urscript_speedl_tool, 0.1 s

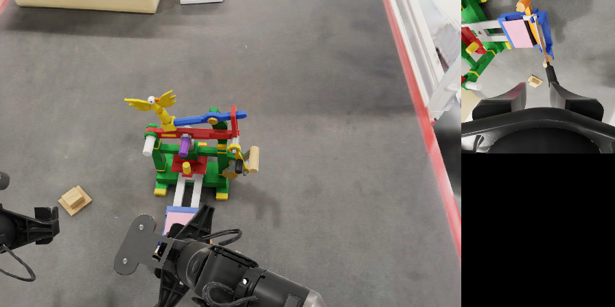R -97 589 214, -37 82 44, -33 33 -89, 29. L -333 562 258, -2 75 66, -100 -1 -3, 85. Camera 795, 0 83 56, 100 0 0

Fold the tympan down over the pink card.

speedl(in_tool([-0.021, -0.038, 0.028, -0.23, -0.12, 0.28]), a=5) # right
rq_move(198) # right
speedl(in_tool([0.000, 0.000, 0.000, 0.00, 0.00, 0.00]), a=5) # left
rq_move(0) # left
